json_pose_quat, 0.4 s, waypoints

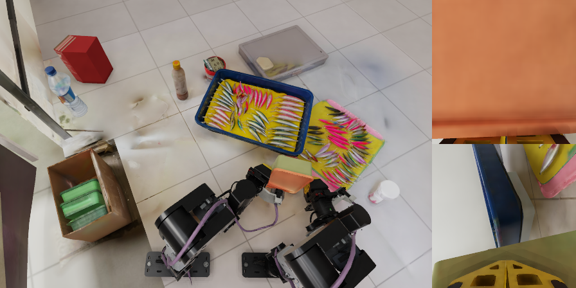R 253 -275 107, 96 17 -21, -23 10 -97, 0. L 289 -140 110, 74 -65 -19, -20 6 -98, 0. Camera -4 33 854, 46 0 -89, 1 -100 0
{"right": {"position": [0.253, -0.275, 0.107], "rotation": [0.508, -0.559, 0.539, -0.372], "gripper": 0.000}, "left": {"position": [0.289, -0.140, 0.110], "rotation": [0.238, -0.347, 0.690, -0.589], "gripper": 0.000}}

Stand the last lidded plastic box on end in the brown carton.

{"right": {"position": [0.243, -0.275, 0.102], "rotation": [0.535, -0.564, 0.527, -0.344]}, "left": {"position": [0.283, -0.126, 0.098], "rotation": [0.210, -0.347, 0.705, -0.582]}}
